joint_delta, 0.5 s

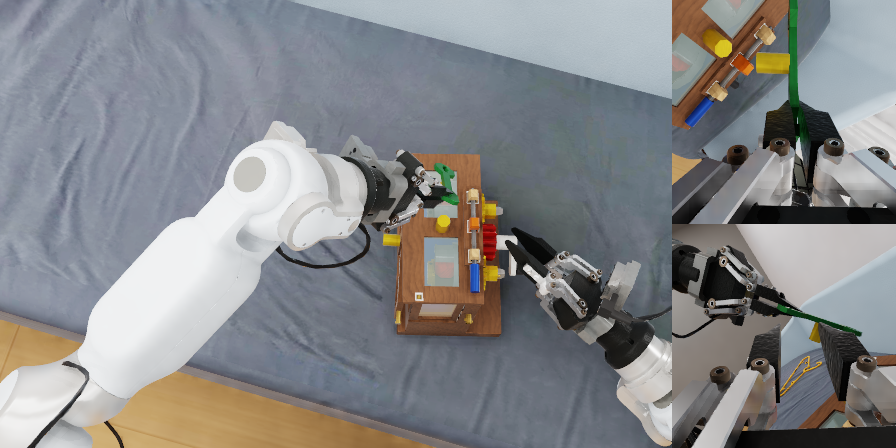R joints -37 50 -32 65 89 21 -63, 483 -47 305, 38 88 28, 84 -20 -51, 25. L joints 40 -62 -5 -107 -142 -3 -69, 513 46 318, 41 -55 -72, 73 -28 63, 5. Camera 85 59 1417, 31 9 -95, 27 -96 0

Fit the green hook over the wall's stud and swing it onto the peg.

R491550515444568454450501 L473474506518448498512495
